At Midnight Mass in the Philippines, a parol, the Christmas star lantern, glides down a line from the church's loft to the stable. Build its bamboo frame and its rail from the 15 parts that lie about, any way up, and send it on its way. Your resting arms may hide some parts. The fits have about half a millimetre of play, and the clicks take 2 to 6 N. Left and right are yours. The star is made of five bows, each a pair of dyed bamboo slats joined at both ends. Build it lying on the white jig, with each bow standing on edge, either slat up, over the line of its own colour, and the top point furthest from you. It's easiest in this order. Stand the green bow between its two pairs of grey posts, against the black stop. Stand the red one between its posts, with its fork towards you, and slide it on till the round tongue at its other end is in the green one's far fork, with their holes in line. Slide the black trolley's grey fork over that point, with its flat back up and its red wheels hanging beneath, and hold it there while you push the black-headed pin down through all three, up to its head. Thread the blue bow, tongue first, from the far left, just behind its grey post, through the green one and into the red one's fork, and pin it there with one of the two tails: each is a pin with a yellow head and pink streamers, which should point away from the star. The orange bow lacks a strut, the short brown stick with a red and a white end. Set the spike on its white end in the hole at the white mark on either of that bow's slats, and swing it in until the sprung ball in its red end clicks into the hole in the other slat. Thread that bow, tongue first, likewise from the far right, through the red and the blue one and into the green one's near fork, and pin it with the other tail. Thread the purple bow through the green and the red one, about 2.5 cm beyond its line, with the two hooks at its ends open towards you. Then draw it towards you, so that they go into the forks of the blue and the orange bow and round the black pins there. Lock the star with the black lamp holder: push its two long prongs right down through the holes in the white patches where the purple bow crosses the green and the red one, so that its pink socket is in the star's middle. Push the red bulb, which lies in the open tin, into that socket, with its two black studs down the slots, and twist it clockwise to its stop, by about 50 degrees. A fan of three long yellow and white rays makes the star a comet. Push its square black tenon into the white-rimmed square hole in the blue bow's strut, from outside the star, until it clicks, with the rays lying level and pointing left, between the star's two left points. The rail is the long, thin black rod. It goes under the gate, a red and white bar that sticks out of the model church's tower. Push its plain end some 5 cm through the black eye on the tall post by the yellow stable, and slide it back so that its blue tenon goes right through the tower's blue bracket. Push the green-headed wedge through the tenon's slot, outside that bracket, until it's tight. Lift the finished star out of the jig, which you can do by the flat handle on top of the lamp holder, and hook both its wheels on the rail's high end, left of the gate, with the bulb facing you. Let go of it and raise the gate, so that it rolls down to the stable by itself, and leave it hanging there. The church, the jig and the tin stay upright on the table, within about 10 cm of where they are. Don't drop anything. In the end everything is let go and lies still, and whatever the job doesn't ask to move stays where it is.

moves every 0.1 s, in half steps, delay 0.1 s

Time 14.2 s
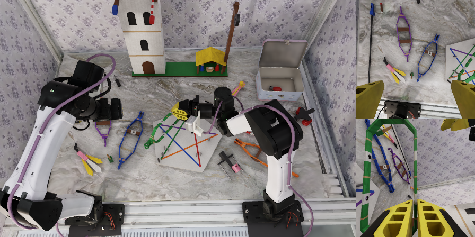C561 R489705371400506505496403524004 L433676350495593537599501513093

R531494496539488507497
R533506497536490507497
R531514496532492506497
R526518495525492504497
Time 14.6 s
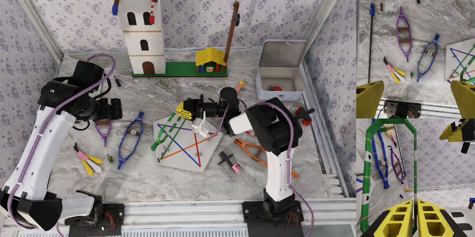C561 R492705371400502502499400508004 L433676350495593537599501513093

R517518495518494502497
R511514498514494503497
R510516499510496502497
R510518499507498502497
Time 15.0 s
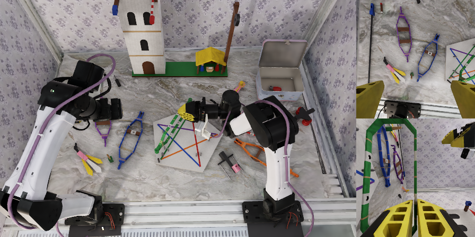C561 R493709370400501500499400503004 L433676350495593537599501513093

R510516502506498500497
R510514502
R510510502
R510506502
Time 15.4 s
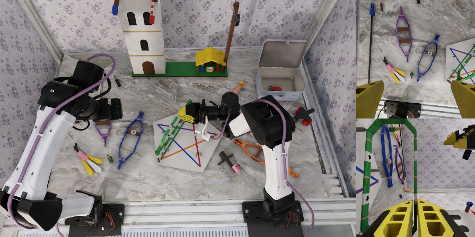C561 R493711370400500500500400502004 L433676350495593537599501513093

R510502502
R510502502
R510504502
R508504500
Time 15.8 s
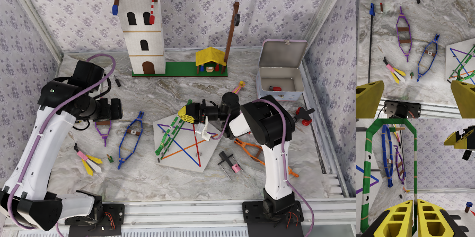C561 R494710370400500500500400501004 L433676350495593537599501513093

R506504500
hold
hold
hold
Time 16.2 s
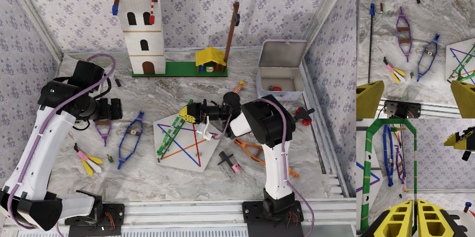C561 R494711370400500499500400500004 L433676350495593537599501513093

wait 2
R501502501
R503504503
R503506503
R503506503
R503506503499500501497
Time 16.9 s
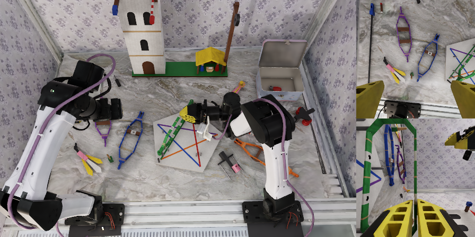C561 R495712371400501500499400501004 L433676350495593537599501513093

R503504503
hold
hold
R499494501
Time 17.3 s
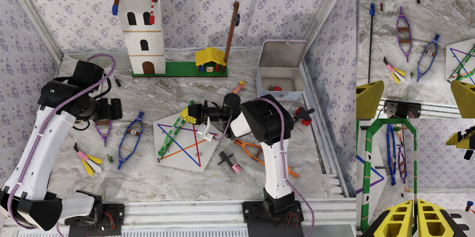C561 R495713371400500500500400500004 L433676350495593537599501513093

R499496501
R499496501
R499496501
hold
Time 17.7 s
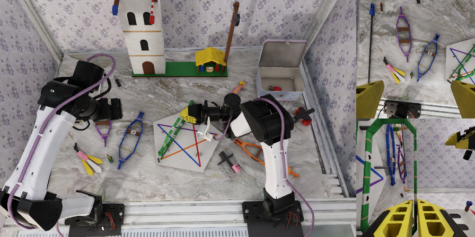C561 R495713371400500500500400500004 L433676350495593537599501513093

hold
hold
hold
hold
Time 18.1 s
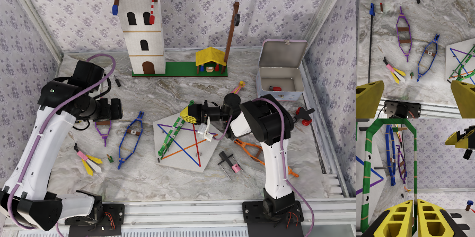C561 R495713371400500500500400502004 L433676350495593537599501513093

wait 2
R499500501
R499504501501502499497
R499506501
R499510501
R499516501
R499522501
R499526501
R499526501
R500528500
R497524497
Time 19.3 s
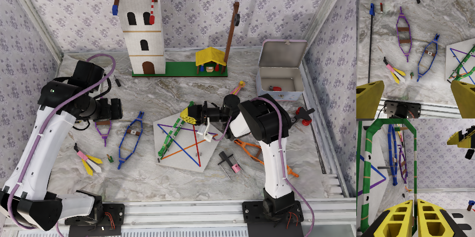C561 R495716371400500499500400501004 L433676350495593537599501513093

R496520496
R496516493
R495514491
R495514491
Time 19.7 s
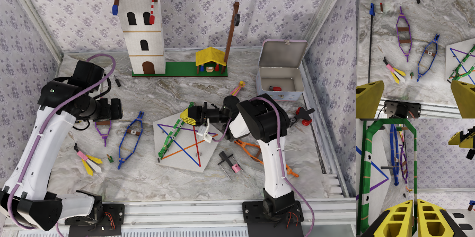C561 R495717371400500500500400501004 L433676350495593537599501513093

R496514493
R499514493
R499514493
R497512494
R497512494
R497512494
R499510496
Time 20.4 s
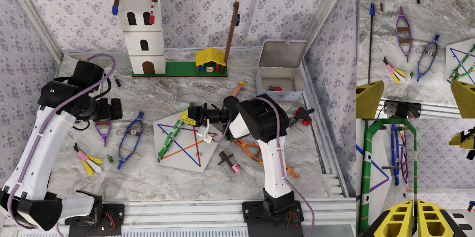C561 R495717371400500500500400500004 L433676350495593537599501513093

R499508496
R500508497
R500508497
R499506499
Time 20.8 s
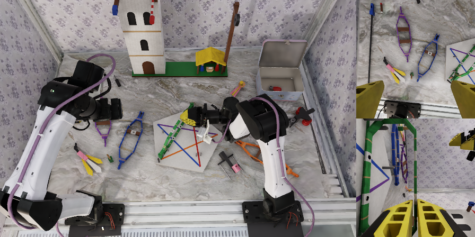C561 R495717370400500500500400498004 L433676350495593537599501513093

R499506499
R499506499
R500506500
R500506500
R500506500
R500504500
hold
R501502499499498499514
R501502499499498499513
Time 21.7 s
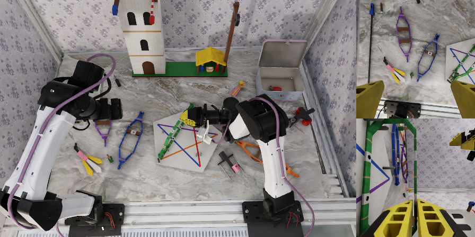C561 R495718370400500501500400499005 L433676350495593537599501513093

R511500500500498500510
R520490504
R532488503506498503500
R540488502506498503500
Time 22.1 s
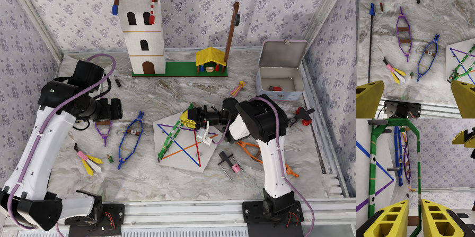C561 R496720370400502500498400503016 L433676350495593537599501513093

R545488502506498503500
R544490506
R539490507
R535488509
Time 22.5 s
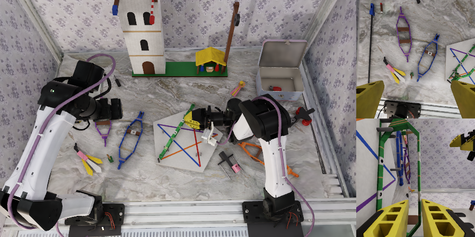C561 R500720369400501499499400502016 L433676350495593537599501513093

R534486507
R531486504
R527482503507498502500
R520480501507496502500
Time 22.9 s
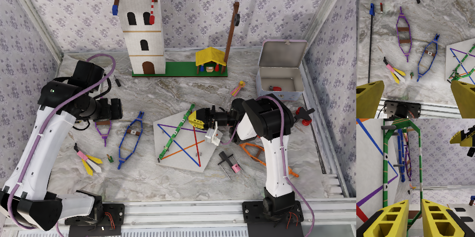C561 R504721370400502502498400504016 L433676350495593537599501513093

R515480502508496503500
R513478502510496502500
R511476503510496502500
R511478503510498502500
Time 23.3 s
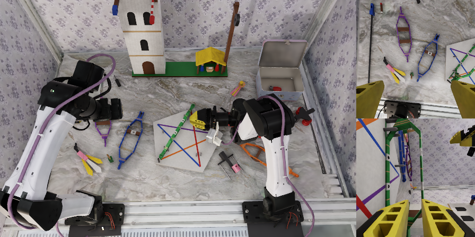C561 R504721370400502501498400506016 L433676350495593537599501513093

R511476503511498503500
R508474503511498503500
R504476502511498503500
R501476501511498503500
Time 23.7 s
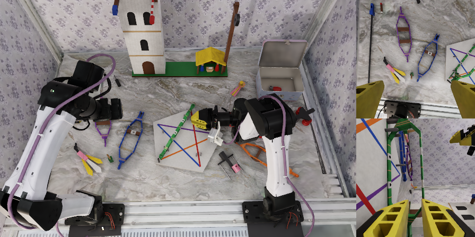C561 R506721370400502500498400506016 L433676350495593537599501513093

R500478503511498503500
R500482503510500502500
R498488504507500502500
R498494504
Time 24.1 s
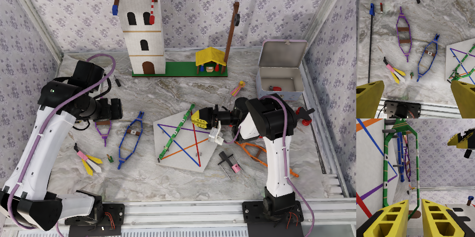C561 R506719370400501499499400502016 L433676350495593537599501513093

R498498504
hold
hold
hold
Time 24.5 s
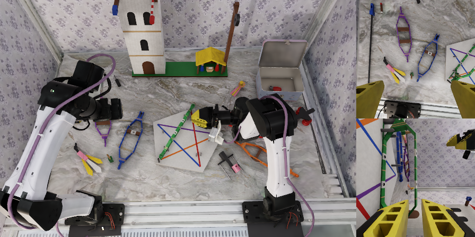C561 R506718370400501499499400501016 L433676350495593537599501513093

hold
hold
hold
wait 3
R505492520486510497524
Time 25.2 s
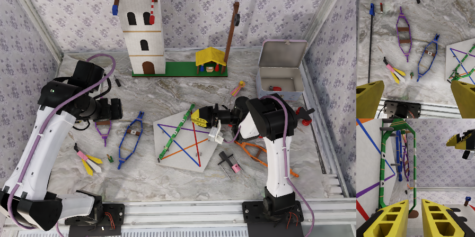C561 R506718370400501499499400501016 L433676350495593537599501513093

R508478541473520495524
R513468556462528491513
R519462564455532490500
R523470560447536489500
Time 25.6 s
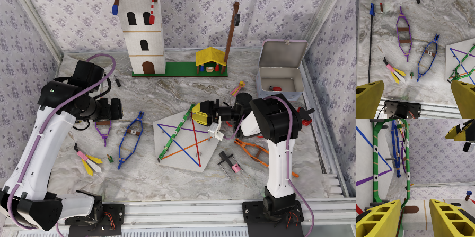C561 R507712376400503507498400507040 L433676350495593537599501513093

R526484555440536488500
R532498547435536486500
R535504544435536486500
R541512539437536487500
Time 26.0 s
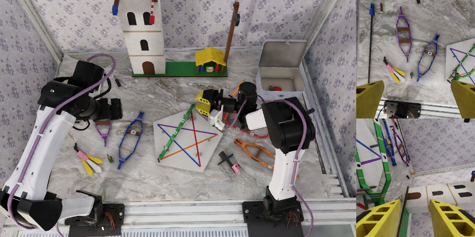C561 R511707383403511522496404527040 L433676350495593537599501513093

R544522536437536487500
R545532534437536487500
R547536536440536488500
R551538532440536488500
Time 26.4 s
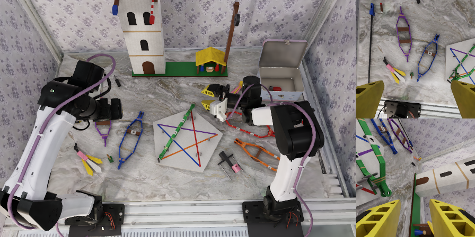C561 R517709390409523534497413550040 L433676350495593537599501513093

R554540529441536489500
R557540521441536489500
R557540515444534489500
R558538507444534489500
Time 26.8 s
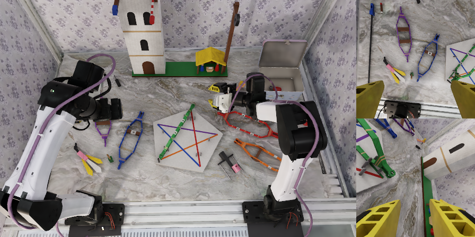C561 R526715395417537542502427568040 L433676350495593537599501513093

R559536502444534489500
R561536495444534489500
R561532490445534491500
R563532483445534491500
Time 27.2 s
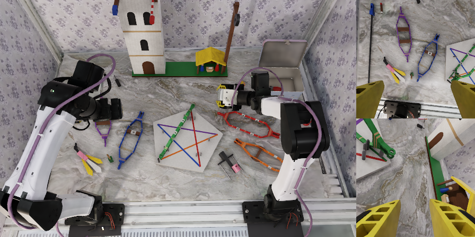C561 R535721397427552544509444582040 L433676350495593537599501513093

R562530476445532491500
R562526470447532489500
R562522464445532488500
R563520456444532489500
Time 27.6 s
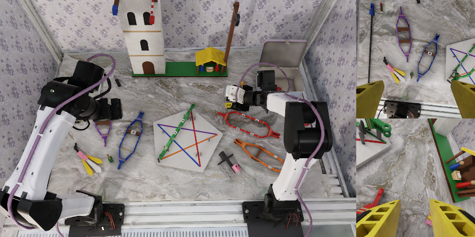C561 R545726395437566542519461590040 L433676350495593537599501513093

R563516450444532489500
R558514444447530489500
R551510443451528491500
R541506444455524492500
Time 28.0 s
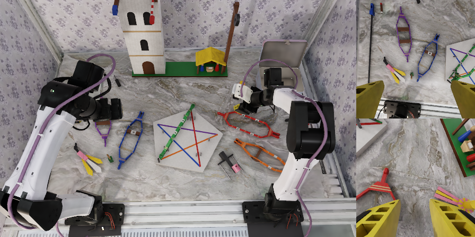C561 R554728392447577535530478593040 L433676350495593537599501513093

R533500450462520494500
R525496456469518496500
R520494460473514497500
R517494463475512499500
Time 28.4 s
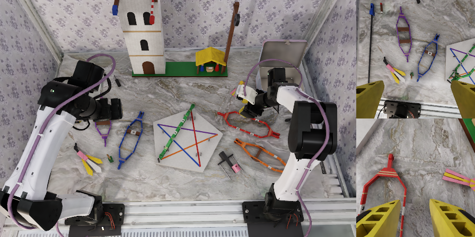C561 R559730387453583529536489592040 L433676350495593537599501513093

R516492467477512499500
R514492468477512499500
R511494465477512499500
R510492469480510499500
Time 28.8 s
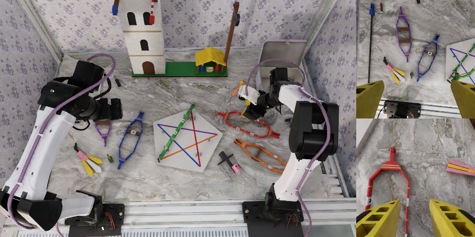C561 R561730385455586525540494592040 L433676350495593537599501513093

R505492473484508501500
R502492479487506501500
R501490480489506502500
R499490482490506501500
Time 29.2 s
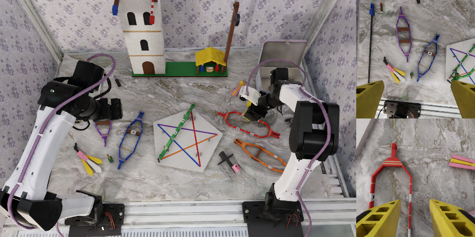C561 R562730384456587523541496591040 L433676350495593537599501513093

R499490482491506502500
R499490484491504502500
R499494490494502503500
R499498493
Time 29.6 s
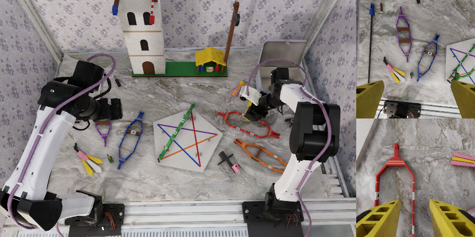C561 R562729382456587521543499590040 L433676350495593537599501513093

R499500496
hold
hold
hold
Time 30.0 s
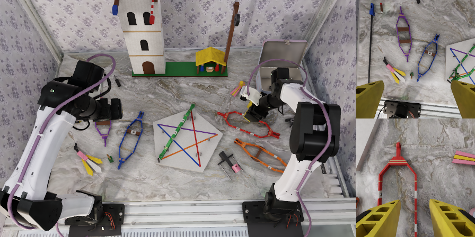C561 R562729382456588520543501590040 L433676350495593537599501513093

hold
R493514510504500499500
R488526516507502499500
R485532519507502499500
R484540515
R481544512
R480550508
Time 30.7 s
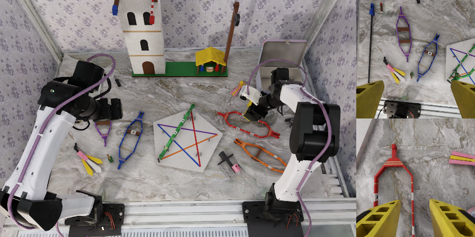C561 R562729384456587524545498589040 L433676350495593537599501513093

R483548505
R486552502
R483554499494498497500
R483558496493496498500
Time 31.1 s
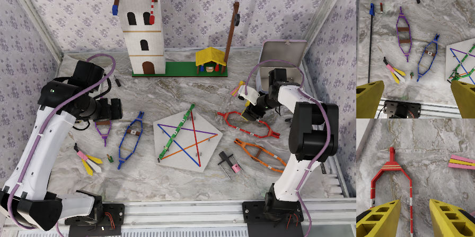C561 R560731385456586525545497589040 L433676350495593537599501513093

R482560495493496498500
R486554497493498498500
R489546497
R489542497
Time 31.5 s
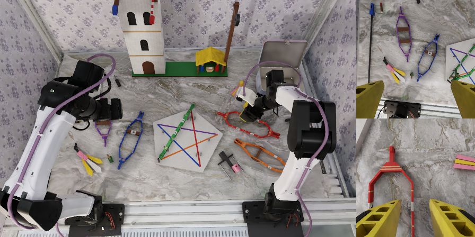C561 R559733384456587523545499589040 L433676350495593537599501513093

R490542495
R490542495
R490542495
R493536495
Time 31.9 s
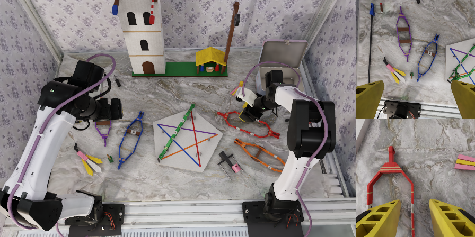C561 R558735384456587522545500590040 L433676350495593537599501513093

R499520499
R501506501
hold
hold
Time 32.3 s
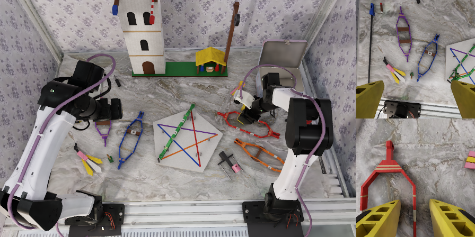C561 R558738384456587522544500590040 L433676350495593537599501513093

hold
R500502497500498500460
R500502497500498500460
R500502497500498500483
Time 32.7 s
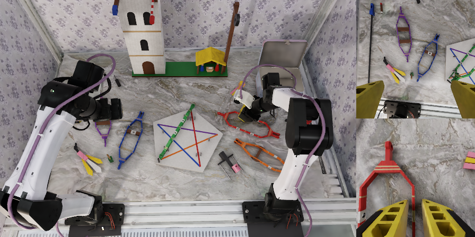C561 R558738384456587522544499590003 L433676350495593537599501513093

R502502496
R502502496
R502502496
R502502496
hold
R502502496
R500502497
hold
R500502497
R500502497
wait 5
R499478499500500500497 L522496521505496493460
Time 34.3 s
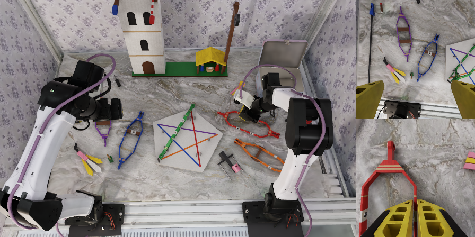C561 R558738384456587522544499590004 L433676350495593537599501513093

R497456500499502501497 L542494543509494489460
R497434503 L561490561513492485477
R488424511497510508497 L573484574516490479500
R478416523498518513497 L578478575521486475500
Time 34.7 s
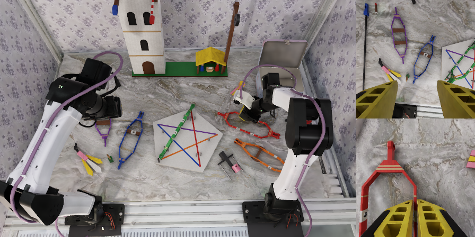C561 R558737383456588519544503590004 L440677355498593537599497513053

R469412534501526518497 L579476574521486475500
R459412535499528523497 L583476570521486473500
R455410536497530527497 L588478569520486471500
R454408539497530530497 L588478566518486472500
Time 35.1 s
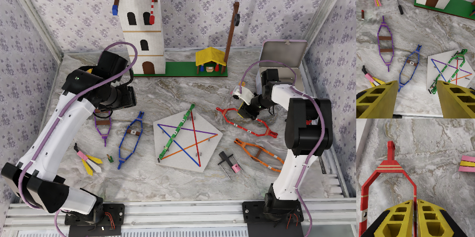C561 R555733386454586521553508584004 L451676363504590543598487517053

R452408539496532531497 L591478563517486471500
R450410535494530532497 L595478562517488471500
R450410535494530532497 L594480558515488470500
R450408535494528532497 L597480552514488468500
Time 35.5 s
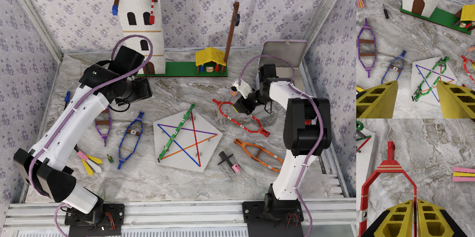C561 R550728389449583523562518576004 L464676370511587548595477520053

R449408536493528534497 L600480549514488468500
R449408536493528534497 L601480545514488468500
R449408533493526534497 L604482543513490467500
R448410532491526535497 L603482541510490466500
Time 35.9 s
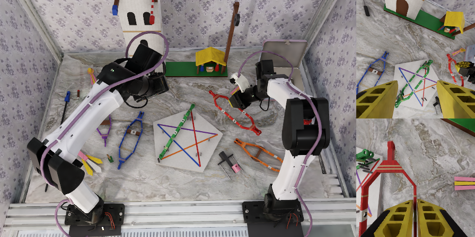C561 R545723392443579524569530566004 L478676374519584551591466522053

R449408530490524534497 L602482540510490466500
R449408530490524534497 L606482536510490466500
R448406532489522535497 L608484529509492465500
R449412528489522535497 L608482526509492465500
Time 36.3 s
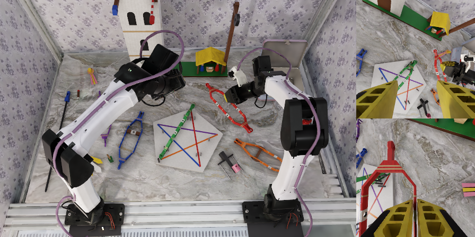C561 R539718394438574525572542555004 L492676377527580553586455524053

R448410526487520536497 L608484523506492465500
R448414523486520535497 L608482520506492465500
R449412525489518535497 L605484517504492466500
R459422524493514528497 L579484515504494472500
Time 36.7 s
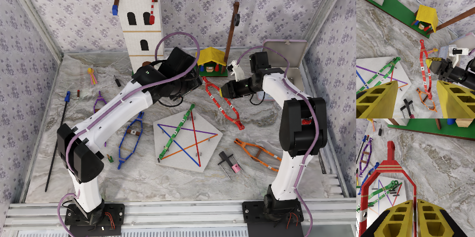C561 R534713395432569524571555543004 L506677378535576554580445525053

R457418524492514529497 L550482516505494479500
R455414528493514531497 L528480518505496485500
R452410528492514532497 L522482518505496487500
R459422524497510527497 L521484516506498489500
